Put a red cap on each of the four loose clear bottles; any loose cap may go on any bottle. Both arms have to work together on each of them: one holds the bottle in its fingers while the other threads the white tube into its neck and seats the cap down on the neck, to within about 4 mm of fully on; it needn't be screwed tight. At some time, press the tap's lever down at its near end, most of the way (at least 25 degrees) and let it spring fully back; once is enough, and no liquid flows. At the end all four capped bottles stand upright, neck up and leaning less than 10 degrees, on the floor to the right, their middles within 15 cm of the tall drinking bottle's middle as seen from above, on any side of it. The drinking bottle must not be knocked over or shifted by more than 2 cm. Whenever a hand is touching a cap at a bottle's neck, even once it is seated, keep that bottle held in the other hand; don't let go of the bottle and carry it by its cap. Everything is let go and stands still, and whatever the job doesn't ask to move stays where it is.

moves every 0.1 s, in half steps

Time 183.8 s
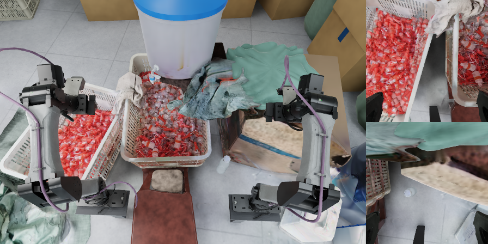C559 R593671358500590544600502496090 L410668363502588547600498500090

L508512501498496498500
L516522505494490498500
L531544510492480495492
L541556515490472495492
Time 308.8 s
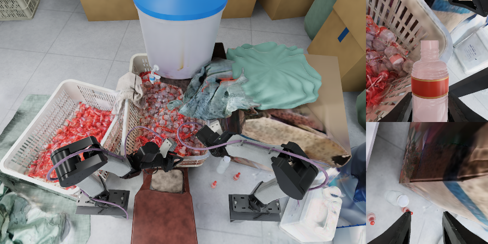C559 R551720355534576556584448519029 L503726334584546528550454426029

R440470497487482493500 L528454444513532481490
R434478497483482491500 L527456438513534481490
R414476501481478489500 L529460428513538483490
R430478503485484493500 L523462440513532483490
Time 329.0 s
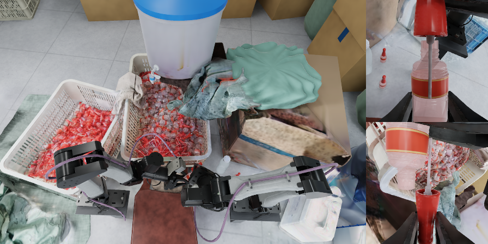C559 R519705320480557580422442522016 L510723309591540490508459409030

R509530485493496490500 L502492502
R509528487493496490500 L504492502
R509526489493496490500 L504490504
R509522491493496490500 L506488504504498494490
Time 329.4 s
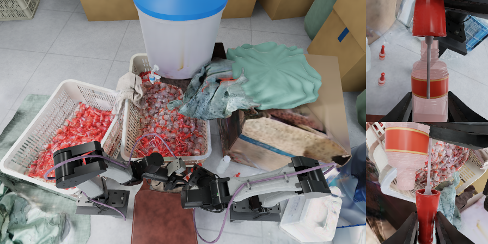C559 R519706320480557580422441522016 L510723308590542489508458410030

R512520493493496490500 L506486506504498494490
R512518493493496490500 L506486506504498494490
R510518493493496490500 L507486508504498494490
R510516493493496490500 L507486508504498494490
R510516493493496490500 L507486508504498494490
R508508495498498494500 L507486508504498494490
R504498500500500500500 L507486508504498494490
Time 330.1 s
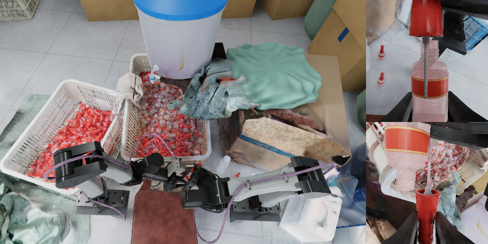C559 R519706320480556580422441522016 L510723308590542489508458410030

R508490505 L507486508504498494490
R511482509 L505490508504498496490
R521468514496498498500 L502492506
R530458520496496494500 L500498504
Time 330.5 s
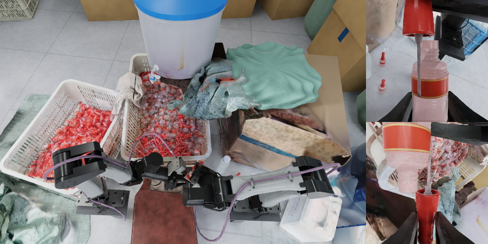C559 R521703322480555581423440522016 L512720308593537490506461408030

R540450523495494490500 L498508500
R544446523497492486500 L492526499495500510490
R543456517499492484500 L486540495491500517490
R539464511501492486500 L477556492490498523490
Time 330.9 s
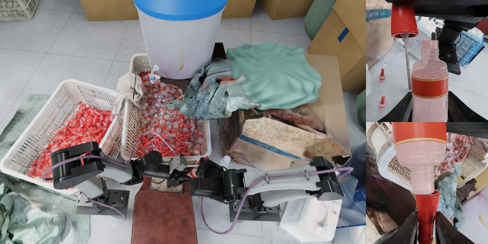C559 R525698324479558579422442523016 L515713309595528491502464407030

R537472507503494486500 L473566492488498527490
R527474506503496490500 L473566492488498527490
R520478504506498496500 L473566492488498527490
R514478505508502503500 L477558486488502523490
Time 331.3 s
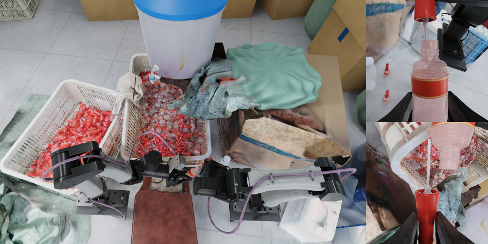C559 R529699323481563576417449521016 L513717311594534494508463408030

R511476507510502505500 L484544479489506517490
R509480507510504505500 L493524483493506509490
R505482510511506507500 L497508486496506502490
R503478512511506507500 L501500488
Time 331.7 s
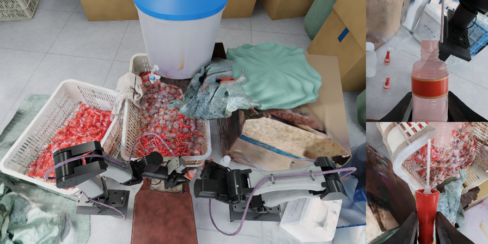C559 R529699322481563575416450521016 L511722310592539493510460409030

R503478514511506507500 L501496490
R503476514511506507500 L501496492
R503476514511506507500 L502494494
R503476516511506507500 L502496496
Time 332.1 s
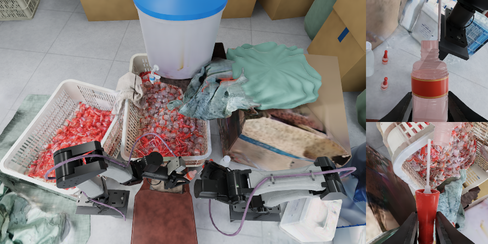C559 R529700322481563575416449521016 L511722310592539492509460409030

R503476516510506505500 L502496498
R503476514510504505500 L502496500
R503478512510504505500 L502494500
R501480510508504505500 L502496500
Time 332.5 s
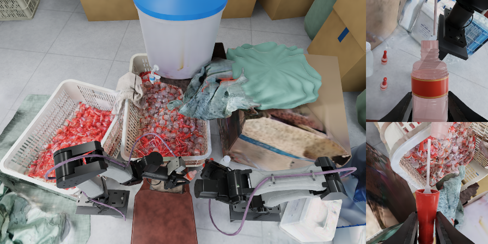C559 R530698323481560577417448520016 L511722309592539491508460409030

R501486508504502504500 L502496500
R498492504
R498494500
R498496500
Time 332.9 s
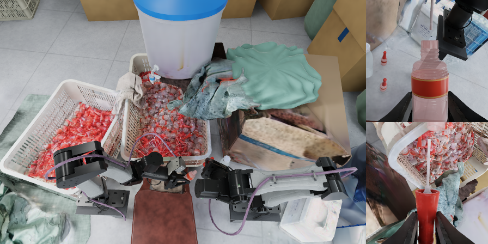C559 R530697323481559579418446520016 L511721309592539491508460409030

R498496500
hold
hold
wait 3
R496506504494496502500
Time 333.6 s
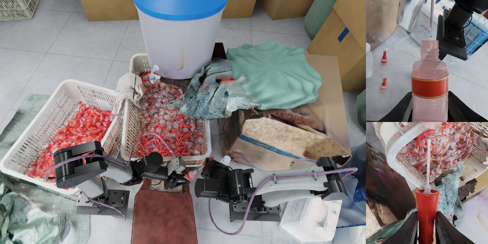C559 R530696323480559579418446520016 L511721309592539491508460409030

R495508508488494505500
R492510507488492505500
R490516497490492501500
R487524489494492496500
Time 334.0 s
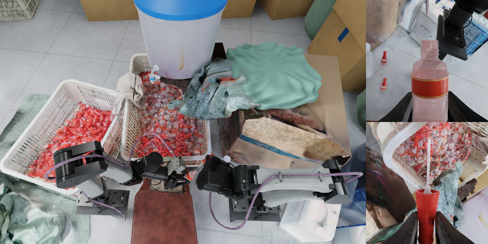C559 R530695325478560577420444521016 L511721309592539491508460409030

R491526489494494496500
R491528491496496496500
R493526492496498496500
R495526492
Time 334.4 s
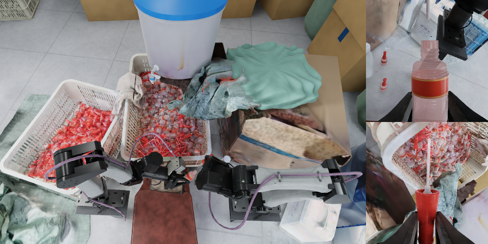C559 R529696325478561576419445520016 L511721309592539491508460409030

R497524492496498496500
R497522492
R497522492
R497522492
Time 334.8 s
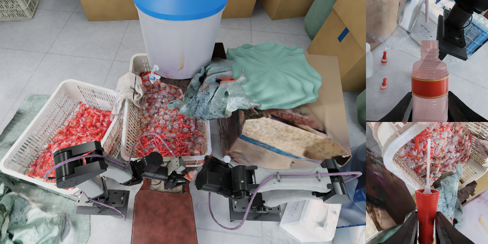C559 R529696325478561576419445520016 L511721309592539491508460409030

R497520492
R498514494
R498506496
hold
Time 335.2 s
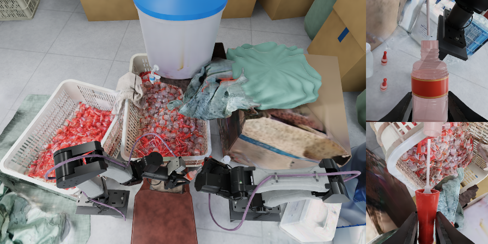C559 R529698324478562575418446520016 L511721309592539491508460409030

hold
hold
hold
R500500500502502502500
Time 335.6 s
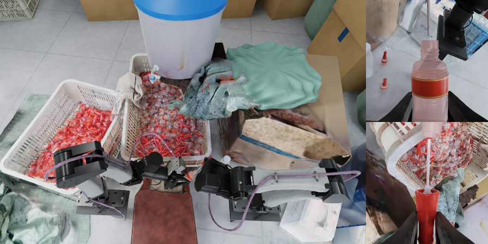C559 R528698324478562575419446521016 L511721309592539491508460409030

R500500498
hold
R500498502
R500498502
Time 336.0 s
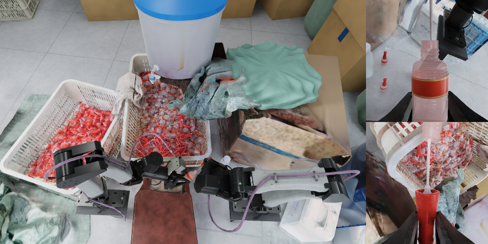C559 R528699323477563575419445521016 L511721309592539491508460409030

R498500500
R496502500
R496502498
R496504498
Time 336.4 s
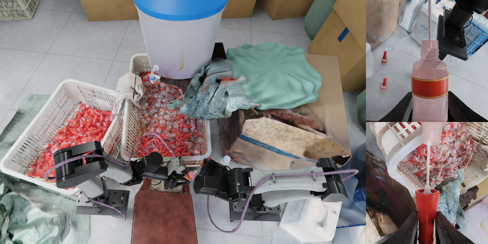C559 R528700323478562575419446521016 L511721309592539491508460409030

R494506498
R490512495
R483514493
R481518491
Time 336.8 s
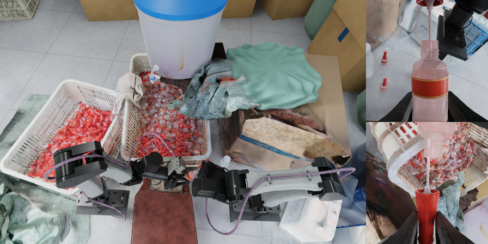C559 R526702322478563575418446521016 L511721309592538491508460409030

R479518492
R481520491
R481520491
R483518491
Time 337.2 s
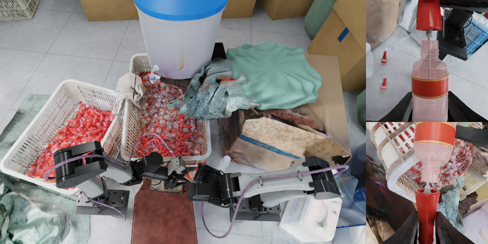C559 R523706320478562575418446521016 L511721309592539491508460409030

R485516493
R488512495
R490512495
R490512495
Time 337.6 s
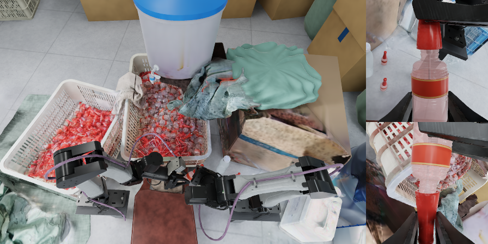C559 R521708319478562575419445521016 L511722309592539491508460409030

R490512495
R492510497
R496506498
R496504498 L502494502
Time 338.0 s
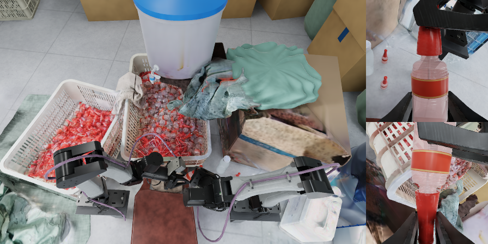C559 R520709319478562576419445521016 L510722309591540491509460409030

R496502498 L502494502
R496502498 L502494500
R496502498 L504494500
R496502498 L504494500
R496502498 L502494502
R496502498 L502494500
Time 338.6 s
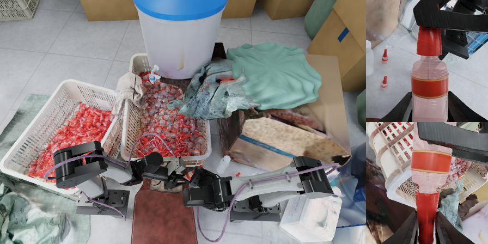C559 R520709319479561576419446521016 L510722309591540491509459409030

R496502496 L504494498
R498502496 L504494498
R498502496 L502494500
R498502498 L502494500
R498502498 L502494500
R500500500500500500527 L504494498
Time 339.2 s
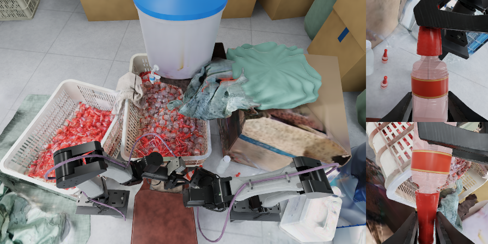C559 R520709319478561576419445521021 L511722309592539491509459409030

R504496502500500500527 L504494500
R506496502496498498516
R512494505492498497500 L494516500497498508490
R515492507478492500500 L492522499497498512490
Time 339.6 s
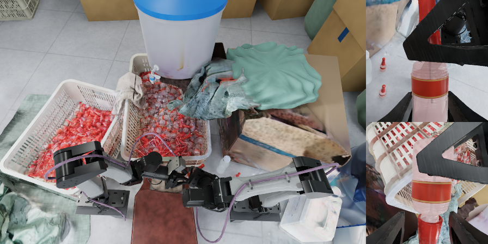C559 R518710318476564573420445522041 L512719309593535491506460408030

R515490507468488502500 L492522499497498512490
R515490507458484507500 L494518500497498510490
R510496499454480506500 L496512502498498506490
R508502493452476506500 L498506502
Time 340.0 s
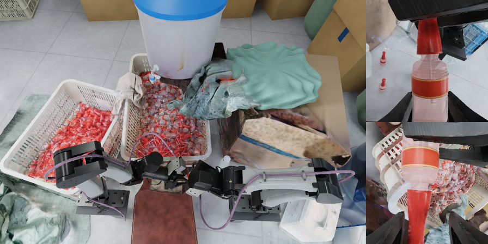C559 R519709320469575558423444530041 L511721309592538490508459409030

R505504488450474506500
R503500484449472510500
R501496482447472512500
R498490478447470514500
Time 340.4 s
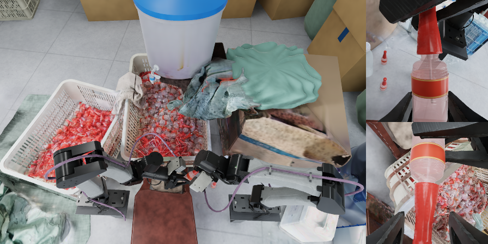C559 R521711322462585536423449539041 L511722309592539491509459409030

R496484474447470516500
R496480472447470518500
R498484470445470518500
R500486470443470518500
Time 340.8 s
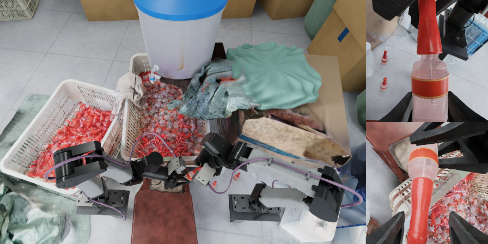C559 R520711322452587511424453544041 L511722309592539491509459409030

R500484468443470520500
R499480466444472522500
R499476466444472524500
R501474466448476522500
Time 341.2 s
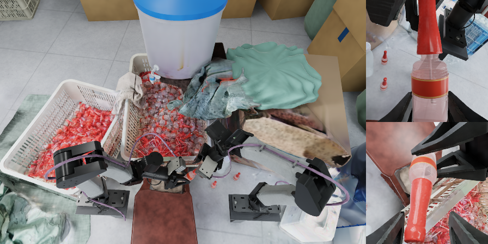C559 R519712322445582484423458548041 L511722309592539491509459409030

R501472466454480522500
R504472468467484517500
R506472471479490512500
R506474477485494507500
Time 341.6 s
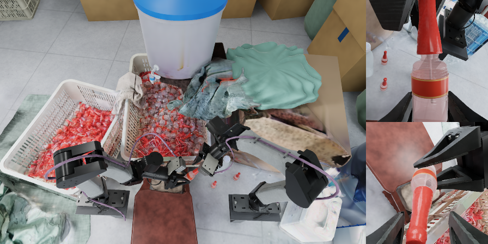C559 R519711320441575471423458548041 L511722309592539491509460409030

R507476481488496503500
R507478485490498501500
R509480487490500501500
R509484487490500499500
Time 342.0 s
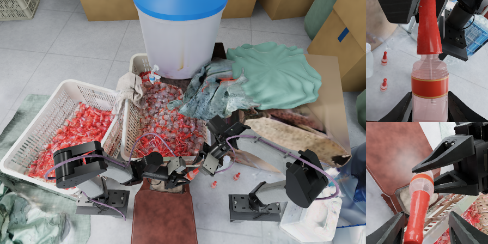C559 R519709319440573468423458548041 L511721309592539491508460409030

R509492487492500499500
R505494490
R504498494
hold
